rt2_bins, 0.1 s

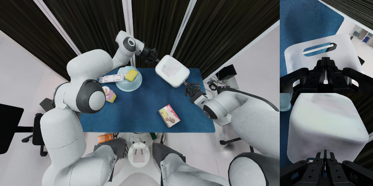R 552 -285 194, 81 49 -31, 54 -46 70, 1. L 717 -69 216, -6 -85 -53, 54 -47 70, 1. Camera 191 11 858, 35 4 -93, 11 -99 0

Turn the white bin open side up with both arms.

0 123 123 129 122 118 132 254 123 123 129 116 123 121 254
